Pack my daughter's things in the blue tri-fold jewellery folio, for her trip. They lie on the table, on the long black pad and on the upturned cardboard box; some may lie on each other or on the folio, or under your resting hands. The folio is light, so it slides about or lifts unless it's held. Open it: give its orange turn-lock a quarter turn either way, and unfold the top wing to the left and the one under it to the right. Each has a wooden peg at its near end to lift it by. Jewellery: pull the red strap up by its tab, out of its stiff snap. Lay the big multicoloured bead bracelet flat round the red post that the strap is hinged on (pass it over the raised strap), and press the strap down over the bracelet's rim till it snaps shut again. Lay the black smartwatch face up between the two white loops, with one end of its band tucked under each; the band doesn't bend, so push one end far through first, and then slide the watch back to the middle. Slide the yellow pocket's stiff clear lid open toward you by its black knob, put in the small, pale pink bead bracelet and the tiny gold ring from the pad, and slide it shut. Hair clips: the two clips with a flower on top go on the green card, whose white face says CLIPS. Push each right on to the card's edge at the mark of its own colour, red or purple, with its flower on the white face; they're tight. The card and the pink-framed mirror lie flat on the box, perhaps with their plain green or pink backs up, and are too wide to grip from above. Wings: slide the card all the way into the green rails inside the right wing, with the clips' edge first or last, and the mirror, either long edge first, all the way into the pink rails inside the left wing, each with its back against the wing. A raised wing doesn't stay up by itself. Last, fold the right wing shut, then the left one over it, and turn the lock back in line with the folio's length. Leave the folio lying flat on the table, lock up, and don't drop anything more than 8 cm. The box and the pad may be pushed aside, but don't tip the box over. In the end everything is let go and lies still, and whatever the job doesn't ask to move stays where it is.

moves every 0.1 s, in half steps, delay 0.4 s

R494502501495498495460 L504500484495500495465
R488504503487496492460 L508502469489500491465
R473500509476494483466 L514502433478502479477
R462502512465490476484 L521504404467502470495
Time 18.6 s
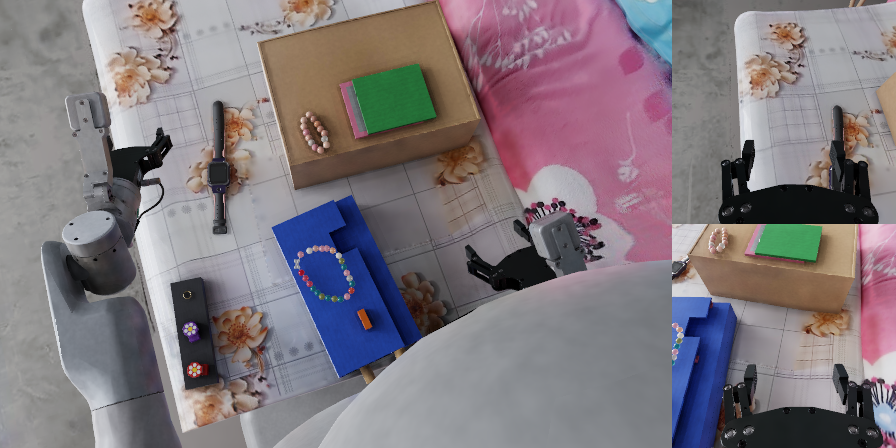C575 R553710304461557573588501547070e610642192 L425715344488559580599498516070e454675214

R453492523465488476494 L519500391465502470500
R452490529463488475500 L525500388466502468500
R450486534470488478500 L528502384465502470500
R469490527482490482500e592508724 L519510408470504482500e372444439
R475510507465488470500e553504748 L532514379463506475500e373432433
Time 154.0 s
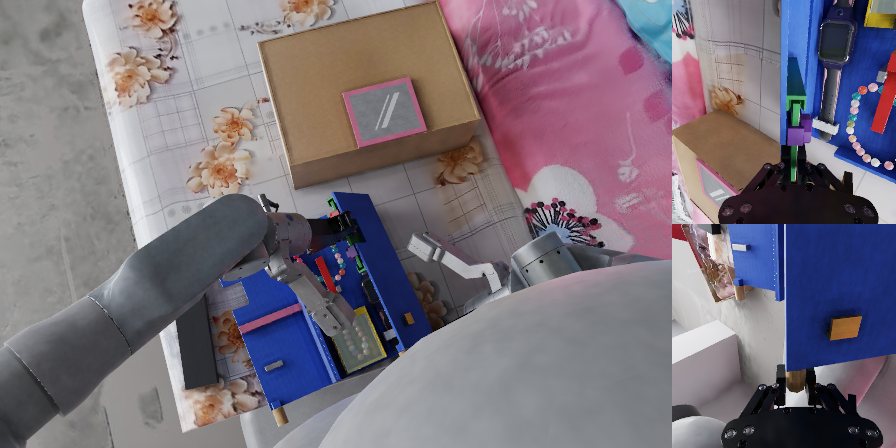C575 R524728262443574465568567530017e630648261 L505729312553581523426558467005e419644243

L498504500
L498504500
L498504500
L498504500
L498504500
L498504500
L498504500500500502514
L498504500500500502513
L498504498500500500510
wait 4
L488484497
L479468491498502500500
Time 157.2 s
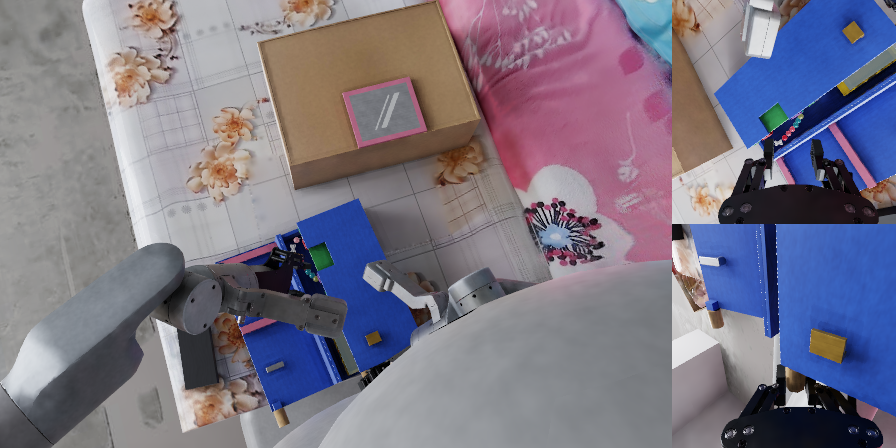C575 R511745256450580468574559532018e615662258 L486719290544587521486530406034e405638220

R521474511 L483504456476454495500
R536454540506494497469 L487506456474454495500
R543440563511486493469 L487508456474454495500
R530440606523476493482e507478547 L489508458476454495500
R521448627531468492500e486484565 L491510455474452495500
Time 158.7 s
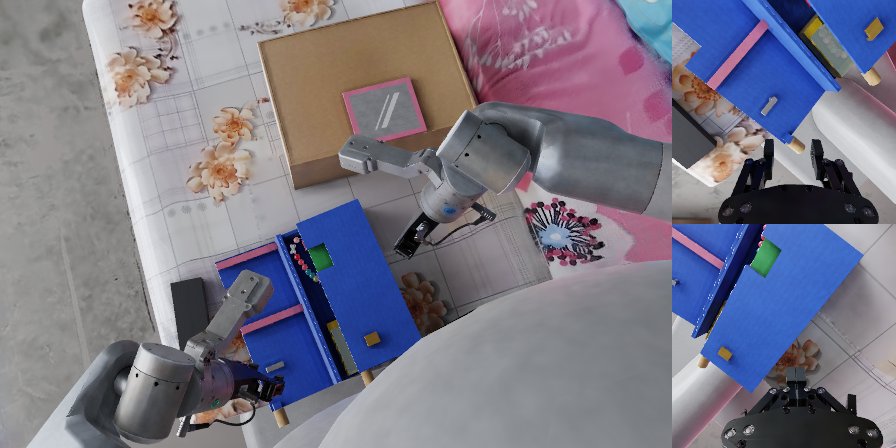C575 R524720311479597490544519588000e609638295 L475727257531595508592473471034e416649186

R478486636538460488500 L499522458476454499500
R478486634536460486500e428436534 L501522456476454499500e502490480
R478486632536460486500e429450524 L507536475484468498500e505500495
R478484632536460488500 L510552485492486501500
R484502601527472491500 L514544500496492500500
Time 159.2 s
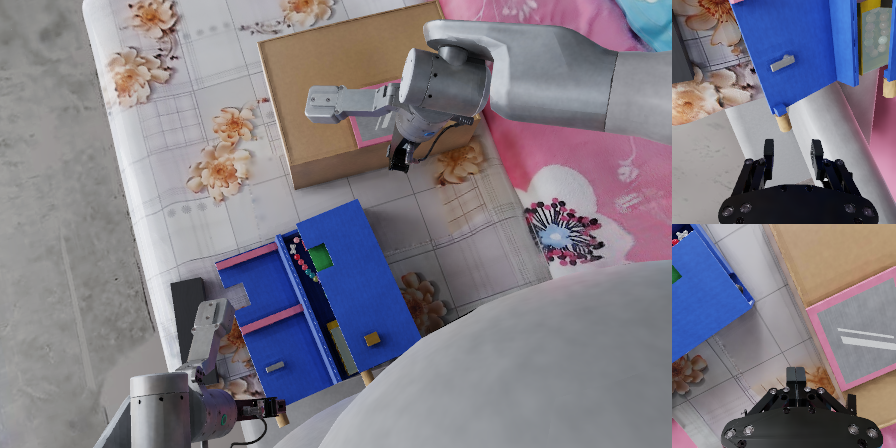C575 R520717341488598513512489599000e596622309 L475733247530595501594470517034e423652177

R485520573517482494500 L513530506
R489530539506490497500 L507514507
R496530518 L505502505
R497518506 L502498504
R496506500 L502498504
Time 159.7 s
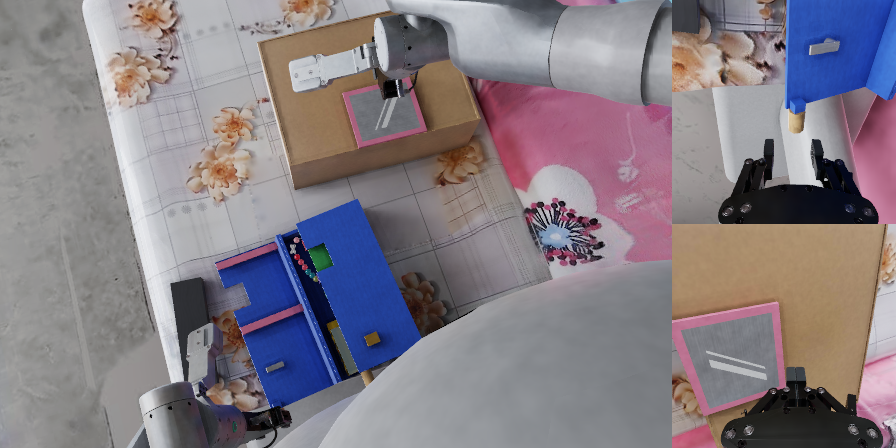C575 R515717373489592537478462590000e580614314 L476744242530595497588473539034e426654175

R496498502 L502498504
L502498504
L502498504
R496498502 L502498504
R496498502
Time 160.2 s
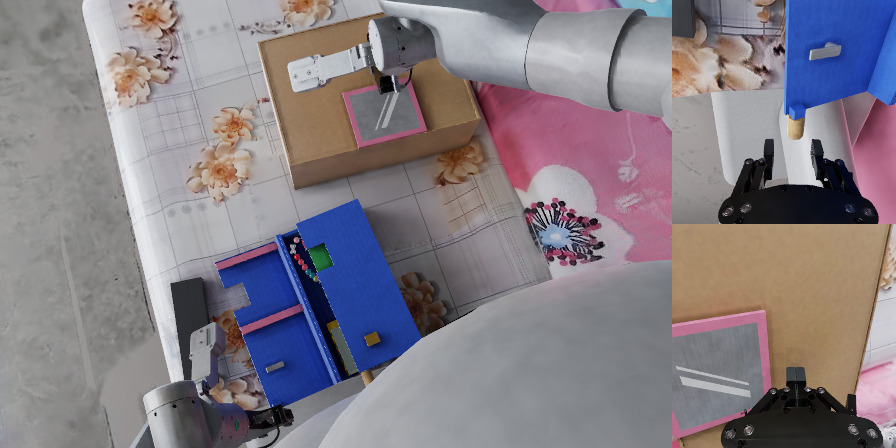C575 R514721375490592537476462589000e575617313 L477744242530595497588473539034e427655176

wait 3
R500516502
R500534502
R502534496
R502524496
R505512491
R506506481
R511504471
R514500469
R514500465
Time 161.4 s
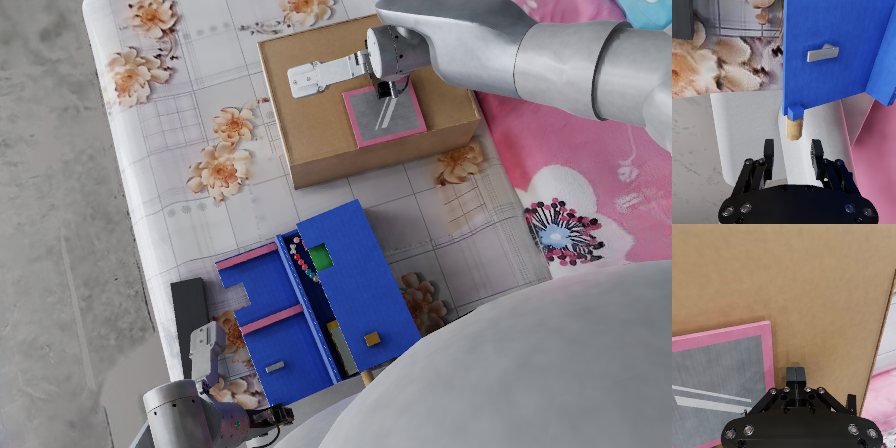C575 R514726375489592537476461589000e574620313 L477744242531595497588473539034e427655176

R512500465
R509500479
R505500495
R504500502
hold
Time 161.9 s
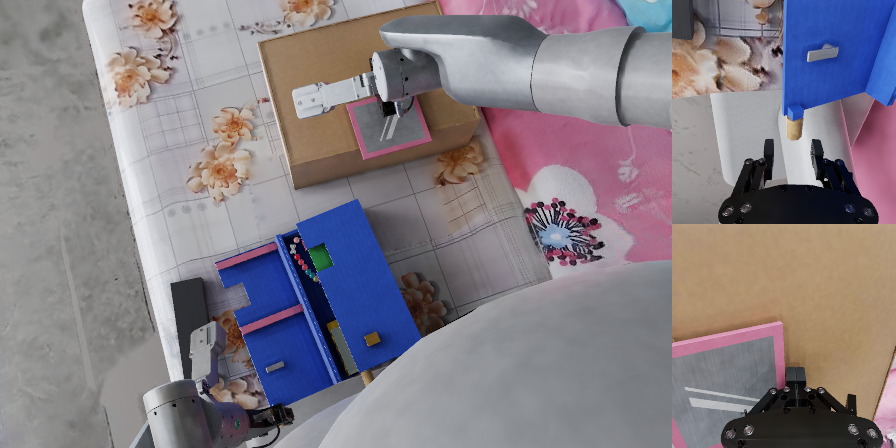C575 R516727368490592538476461589000e579619313 L477744242531595497588473539034e427655176

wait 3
R499472508509498505500
R496446516517494508500
R507446491529490513540
R517456462538488521540
R531478425538488523540
R534482415542486523522
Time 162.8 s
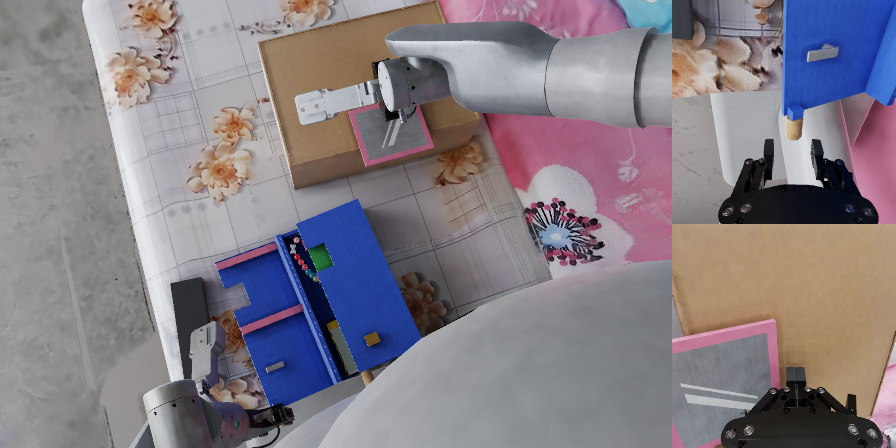C575 R516722367486589543475455586000e586619312 L477744242531595497588473539034e427655176

R537488408540486523509
R539490408540486523500e578554439
R537502412540486523500e558560438
R536516418538488521500
R527554443530490516500
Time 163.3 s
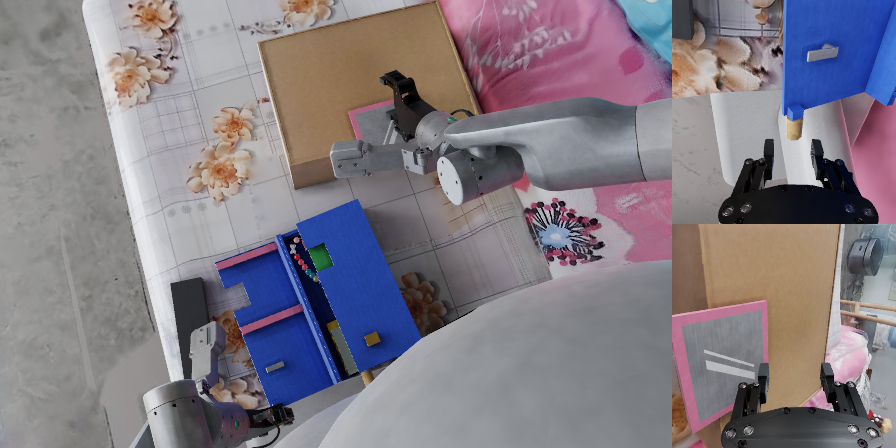C575 R520711356464562570479422559049e605623305 L477744242531595497588473539034e427655176

R516588464525492513500
R505572476517494508500
R500550482508496503500
R499520494
R496508496e503512488
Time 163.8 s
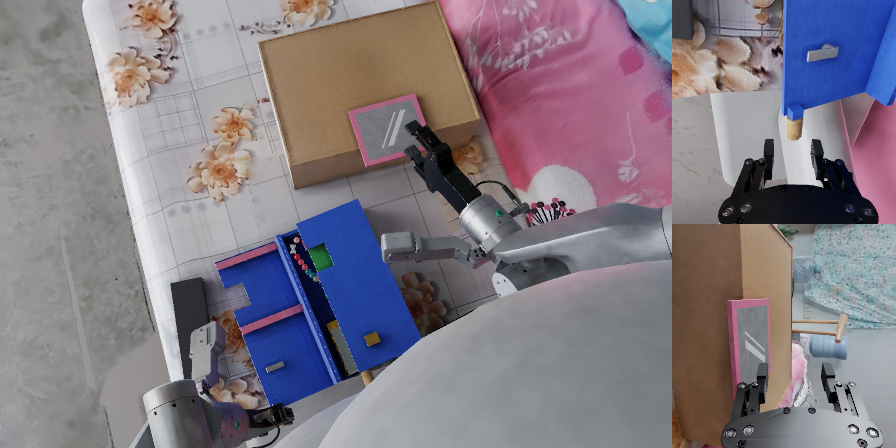C575 R527713341446524581493403523049e615637293 L477744242531595497588473539034e427655176

R496500498e505508489
R504504498
R502504498
hold
hold
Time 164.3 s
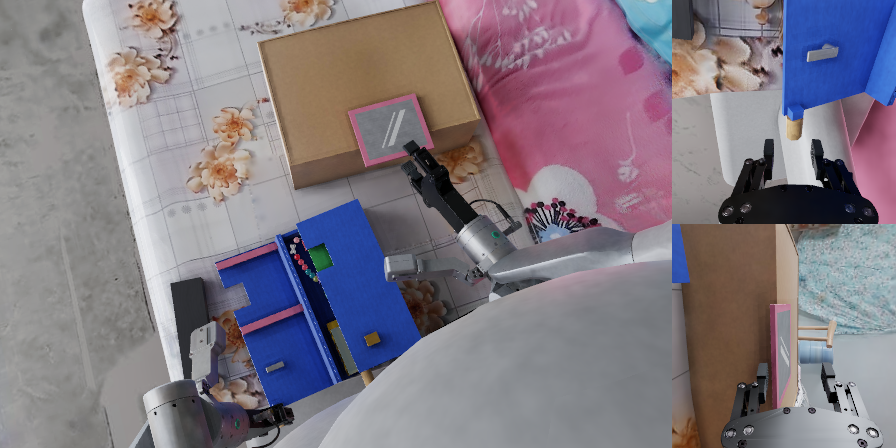C575 R526721338444517581495402517049e610646290 L477744242531595497588473539034e427655176

hold
R491504511
R481508524502498500500
R472506531
R472506531
R482500520500500500460
R493498507500500500460
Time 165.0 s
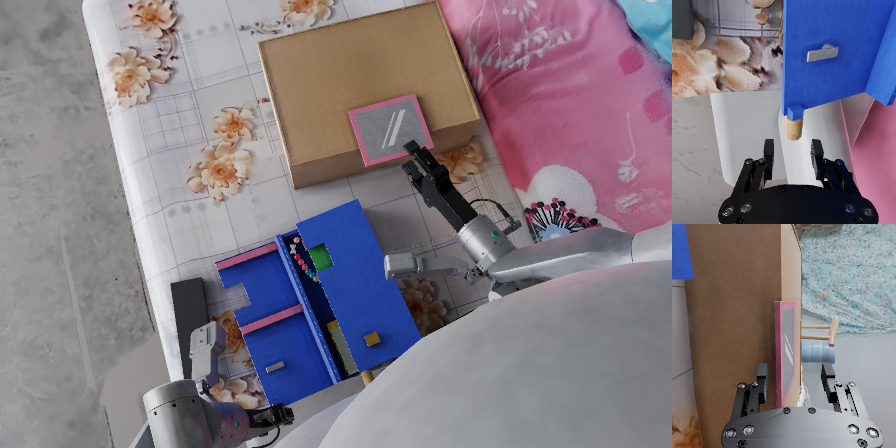C575 R526722341444517581495402517049e610646290 L477744242531595497588473539034e427655176

R498498502500500500463
R498498500500500502482
hold
hold
hold
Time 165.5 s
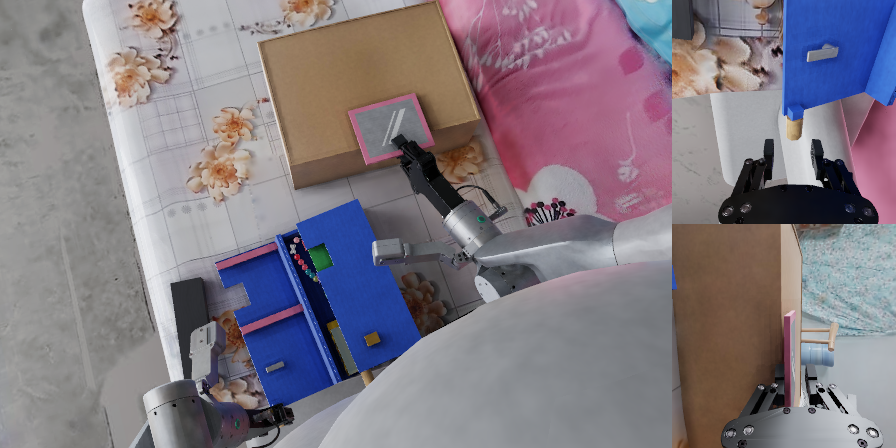C575 R522723345443517581495402517005e606648291 L477744242531595497588473539034e427655176

R501486490
R504470482
R507444473496502502496
R508426465489504505496e558464489
R502440468472512515496e550472484
R497462477459520521496
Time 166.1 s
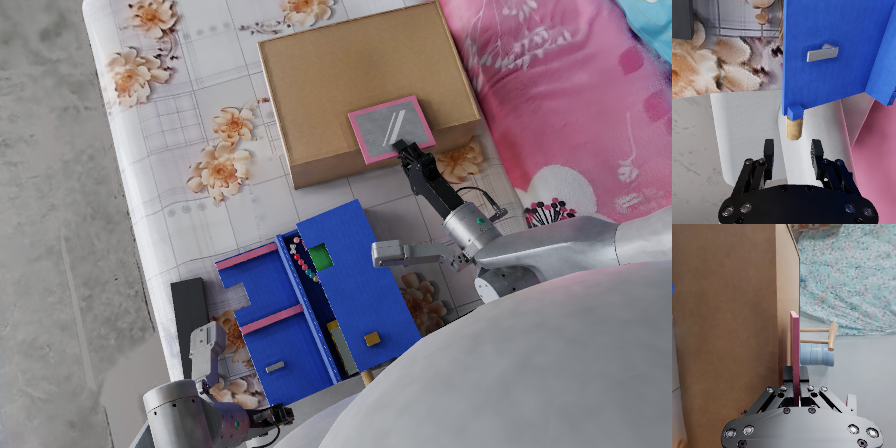C575 R522720342443517581495402517005e609646290 L477744242531595497588473539034e427655176

R489470477455522521496
R488468479455522521496
R486468478457520523496
R486468480457520523496
R486470478457522523496
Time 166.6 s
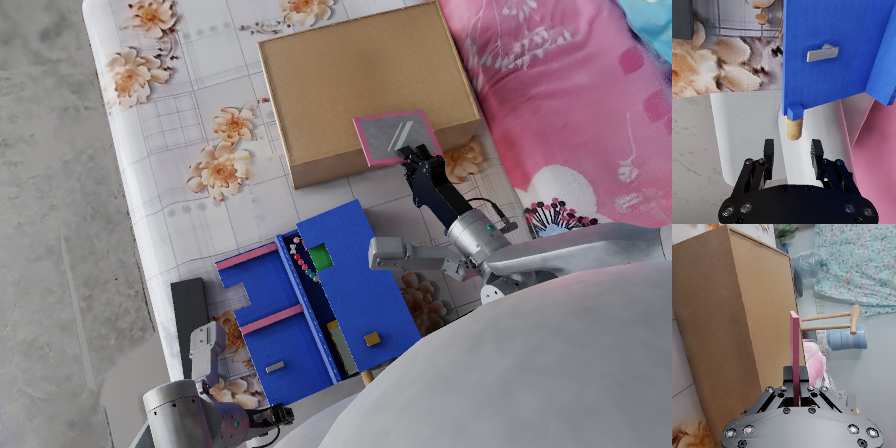C575 R522709335451534581511411544005e618640288 L477744242531595497588473539034e427655176

R486470480457522523496
R486472480457520521496
R488472482457520521496e510508483
R488476480457522523496e508512481
R488480479457522523496
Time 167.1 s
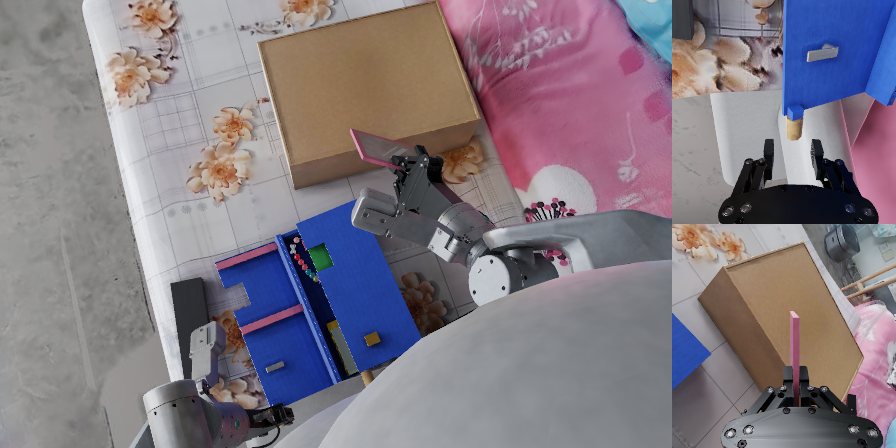C575 R519703328457557570539442571005e621639286 L477744242531595497588473539034e427655176

R488480480457522521496
R488480484457522521496
R486480484459520521496
R488484484459522521496
R490488485457522521496
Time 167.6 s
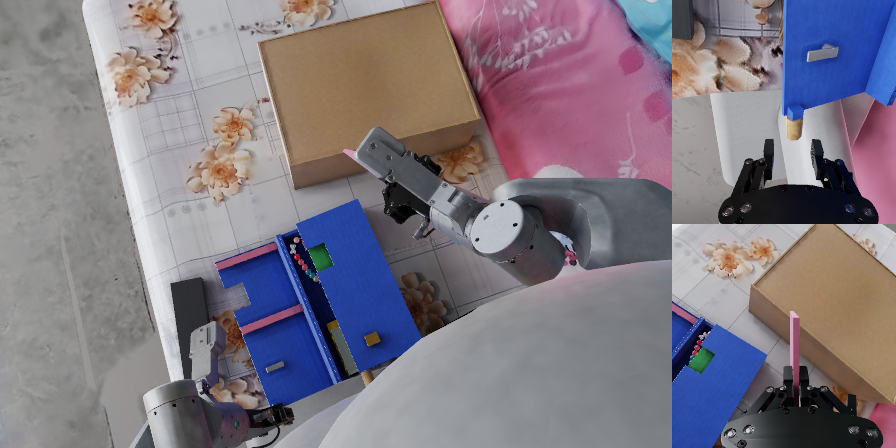C575 R516699322457575550562485577005e623640283 L477744242531595497588473539034e427655176

R490490483457522521496
R490488485457522521496e504510486
R490490483457522519496e504510484
R490492485464518518496
R491494487470514515496
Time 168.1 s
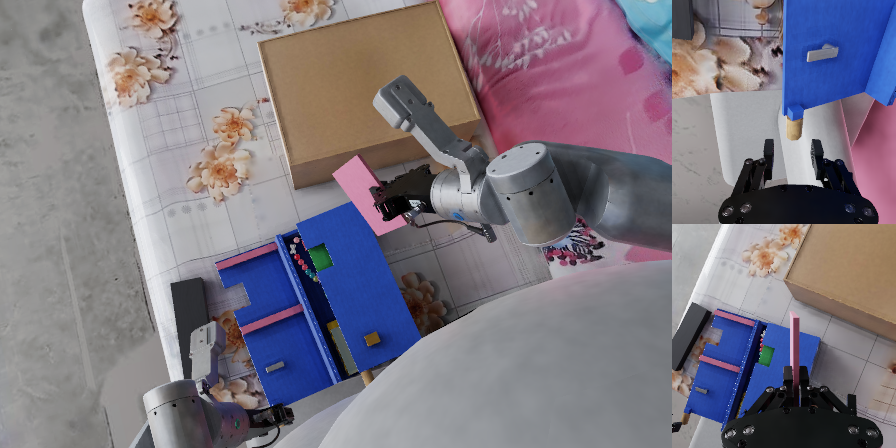C575 R512695315448581526575529560005e624641282 L477744242531595497588473539034e427655176

R497498494479510510496
R500498498487506505496
R502498500496504502496
hold
hold
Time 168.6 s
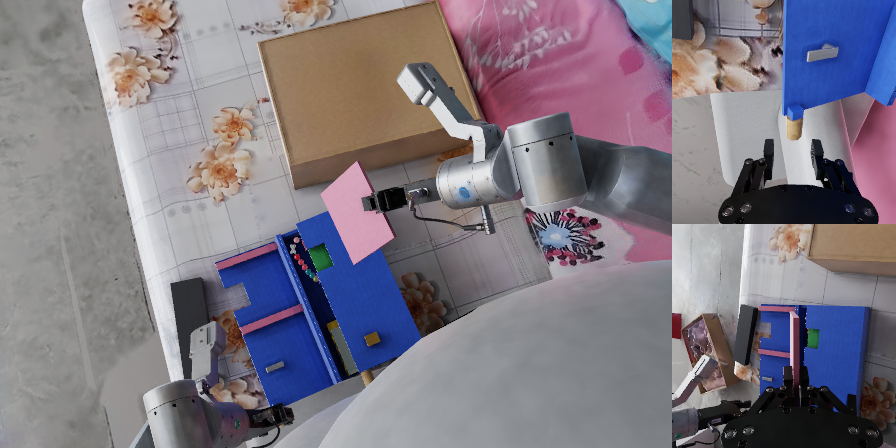C575 R509693311438578508575556535005e625642279 L477744242531595497588473539034e427655176

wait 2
L506516501
L512534501
L516542498498502498500
L516540498
L508524499498502500466
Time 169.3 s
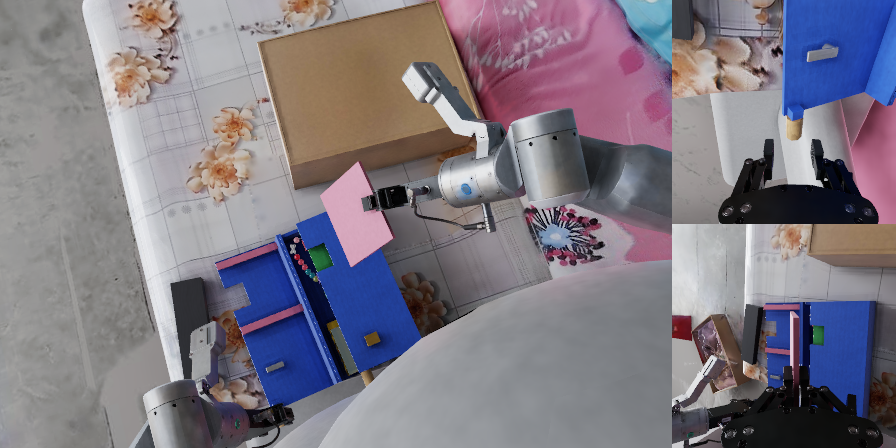C575 R509693311438578508575557533005e625642279 L477745243530595498588473539034e428656176

L504508496498502500466
L500502498500500500479
L500502498500500500485
L500502498498500500485
L500500498498500502485
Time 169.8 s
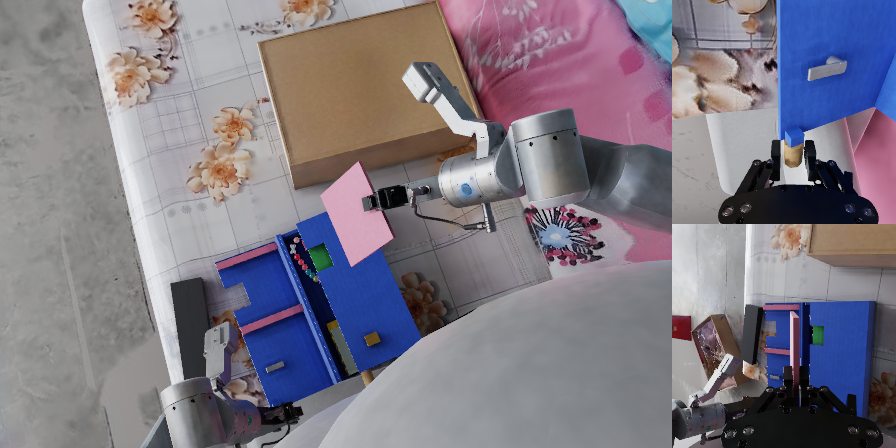C575 R509693311438578508575557533005e625642279 L480752243531595497588472538016e431659178

L500486498500500498490
L498474496503500494490
L500460498505500491490
L504452498505500489490
L514444502506500487490
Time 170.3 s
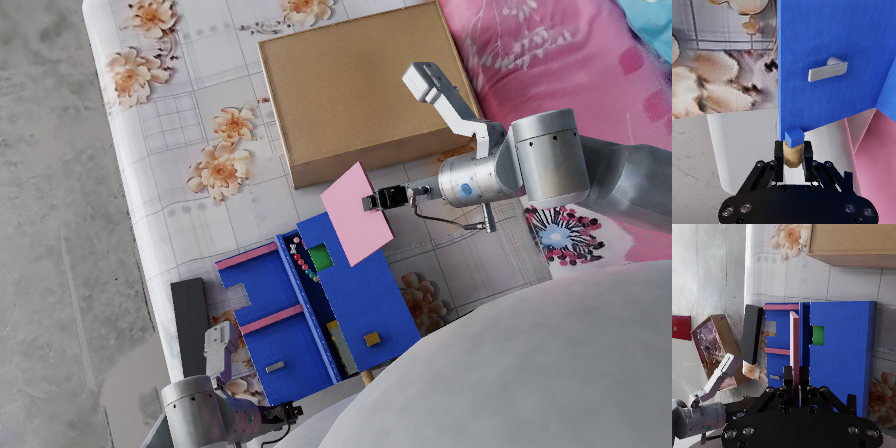C575 R509693311438578508575557533005e625642279 L480751243531595496588472538016e430659178

L519436506506500485490
L537434512508500483490e476478499
L546434518508502483490e483488504
L561444525508502481490
L571456530508502481490
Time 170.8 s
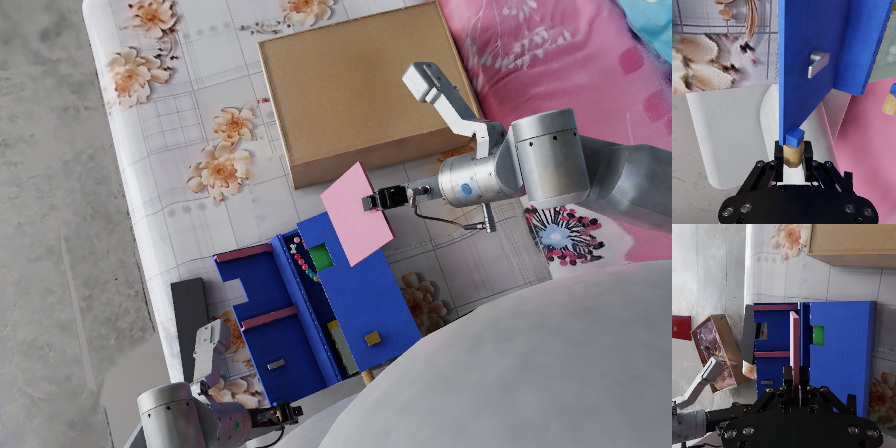C575 R509693311438578508575557533005e625642279 L483737244543590502584459536016e426654175

L573472531508500481490
L569484528508500483490
R492512497 L559496525506500485490
R484522496 L552504522506500487490
R477528487496498502496 L542508517505500491490
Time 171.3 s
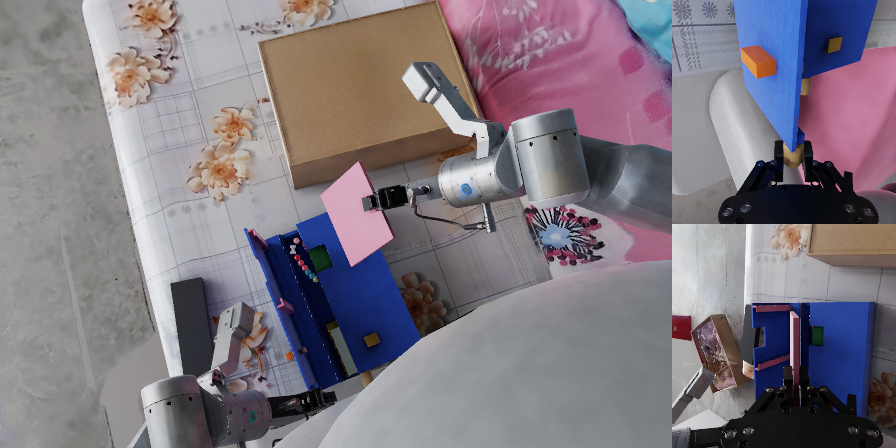C575 R509693311438578508575557533005e625642279 L497725250557582507577444533016e426654176

R477528487 L535510514503500492490
R479528489 L519506506e499506512
R479528489 L506502501e489498509
R487516490
R493506493
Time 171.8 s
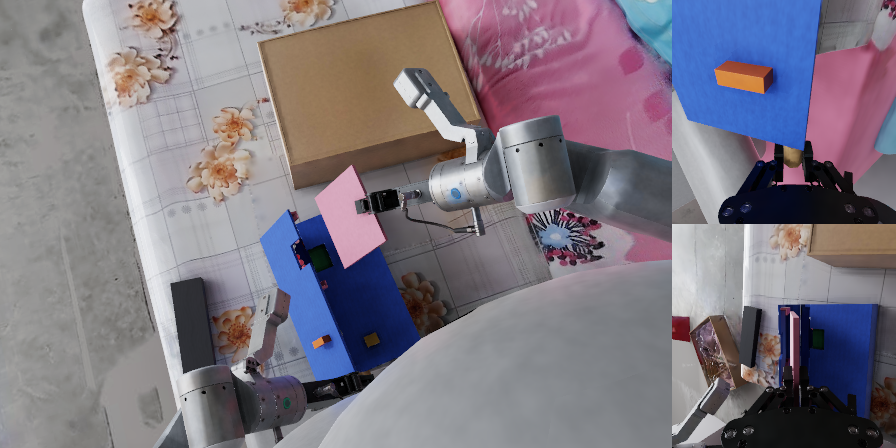C575 R506698311438578508576557533005e622645279 L511725256566574512569434529016e432661179

R496502496
R496502496
R496500496
R496500496
R496500496
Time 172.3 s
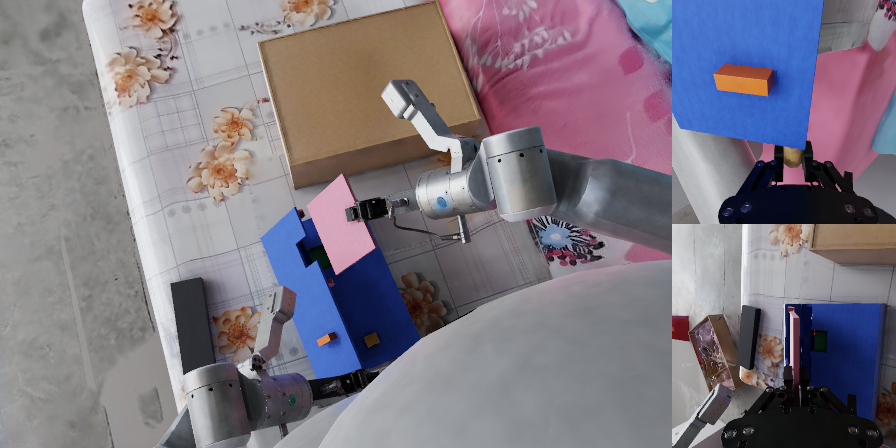C575 R504701310438578507575557533005e620647279 L512725256566574512569433529016e432661180

R496500496
R496500496
R498500498
R498500498
hold
R496508498498498500496
R496514498
R494516497498500502496
R494516497
R493518495
R489520495
R487522492
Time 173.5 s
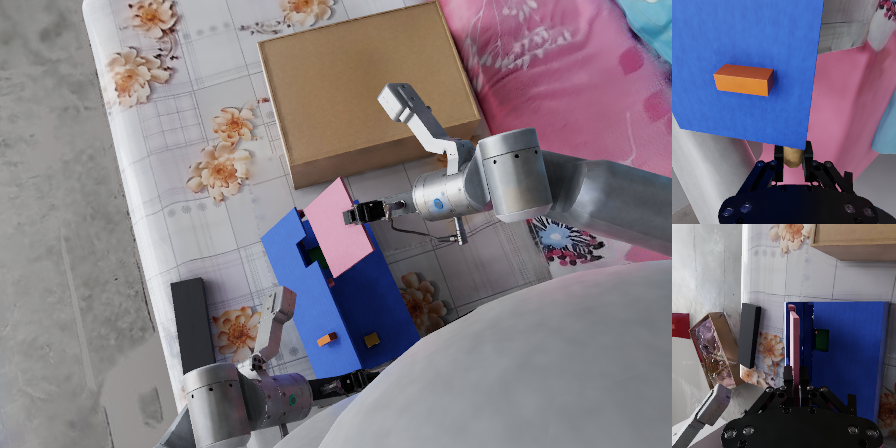C575 R503703309437578506575558533005e619648279 L512725256566574512569433529016e432661180

R487522492
R483530490
R477538489
R475540487
R475540487
